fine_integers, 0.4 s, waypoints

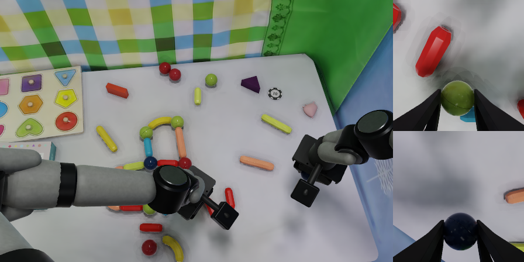R 296 -244 79, 1 1 -100, 62 79 1, 34. L 268 28 30, -2 0 -100, -74 67 1, 34. Camera 43 40 830, 46 -5 -89, -11 -99 0
29628,-24449,7918,10202,29641,146,3414,26828,2842,2976,12618,-28608,-80,3423

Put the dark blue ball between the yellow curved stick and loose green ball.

29623,-24432,7896,10196,29643,155,2778,27269,2737,3030,12521,-28751,132,2788
